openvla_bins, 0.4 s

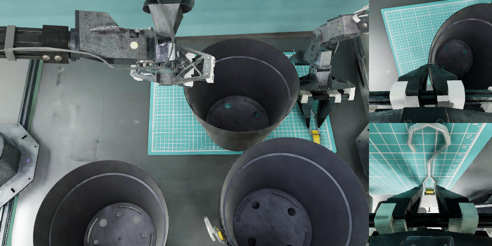R 316 -4 834, 3 90 43, 100 -2 -2, 23. L -1 -95 704, 27 7 96, 96 6 -28, 1. Camera 767, -2 -45 -89

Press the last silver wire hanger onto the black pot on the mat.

128 113 113 128 128 128 0 128 128 128 128 128 128 0
